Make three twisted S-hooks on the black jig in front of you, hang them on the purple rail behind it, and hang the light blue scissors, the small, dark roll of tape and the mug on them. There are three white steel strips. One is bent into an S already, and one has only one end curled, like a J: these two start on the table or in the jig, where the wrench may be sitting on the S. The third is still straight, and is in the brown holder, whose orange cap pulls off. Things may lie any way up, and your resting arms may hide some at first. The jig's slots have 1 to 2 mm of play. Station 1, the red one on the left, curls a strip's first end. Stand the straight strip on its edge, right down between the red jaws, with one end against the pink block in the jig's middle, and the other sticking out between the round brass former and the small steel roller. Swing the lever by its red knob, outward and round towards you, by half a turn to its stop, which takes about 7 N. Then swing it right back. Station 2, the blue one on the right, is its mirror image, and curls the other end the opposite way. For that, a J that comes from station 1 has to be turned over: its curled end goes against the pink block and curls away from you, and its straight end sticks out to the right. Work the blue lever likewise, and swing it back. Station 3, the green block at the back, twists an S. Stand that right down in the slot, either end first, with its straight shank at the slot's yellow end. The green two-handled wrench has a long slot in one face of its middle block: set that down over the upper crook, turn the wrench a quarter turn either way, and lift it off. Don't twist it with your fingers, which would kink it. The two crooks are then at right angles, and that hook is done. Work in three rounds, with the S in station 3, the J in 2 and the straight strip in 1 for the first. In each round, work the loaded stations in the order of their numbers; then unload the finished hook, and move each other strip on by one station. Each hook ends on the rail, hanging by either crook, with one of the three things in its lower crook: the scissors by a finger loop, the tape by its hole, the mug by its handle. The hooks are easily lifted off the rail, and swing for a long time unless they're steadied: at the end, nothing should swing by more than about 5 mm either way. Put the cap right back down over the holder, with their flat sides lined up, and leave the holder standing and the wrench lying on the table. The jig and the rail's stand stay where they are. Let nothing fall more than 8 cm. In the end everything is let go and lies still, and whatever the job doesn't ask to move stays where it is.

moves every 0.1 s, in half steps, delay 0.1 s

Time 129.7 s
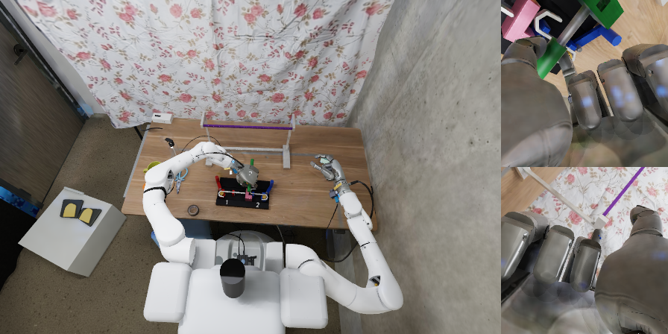C558 R577765422416528546447470421042e612747274 L499820418504597523600498494015e408737378

hold
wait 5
L506500499500490500490
L512500502500482500490
L515500504500474500490
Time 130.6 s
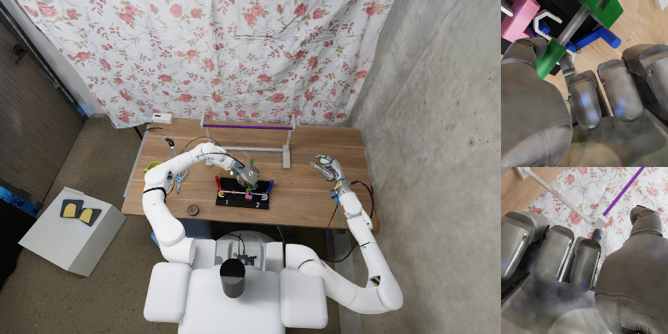C558 R577765422416528546447470421042e612747274 L500821418502597523600498499015e406738378

L518498507501468498490
L519498508501466498490
L519498508501464498490
L518498509501464498490
